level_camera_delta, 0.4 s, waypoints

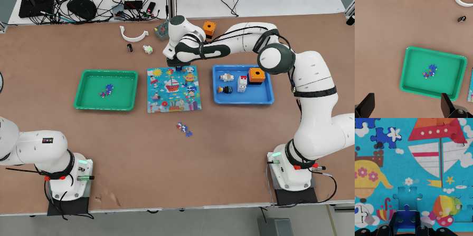R -6 1051 803, 1 100 0, -100 1 -6, 26. L -513 570 743, -4 100 0, 99 4 14, 90. Camera 1076, -1 91 41, 100 1 0

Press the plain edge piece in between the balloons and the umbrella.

R500506497499499501490
